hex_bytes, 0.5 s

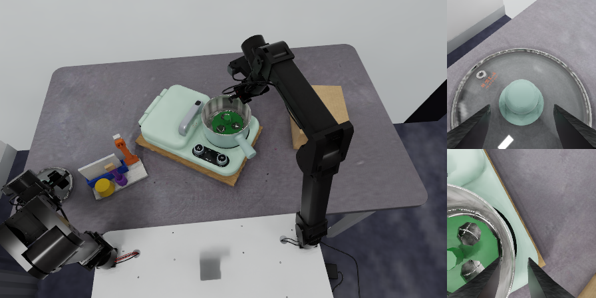R 65 656 567, -21 93 30, 82 0 57, 25. L -600 816 326, -55 67 49, 66 0 75, 58. Camera 865, -1 87 50, 100 1 0

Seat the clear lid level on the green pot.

8017FC7FC800800800B597FC7FD8C27F67F07F0D3F
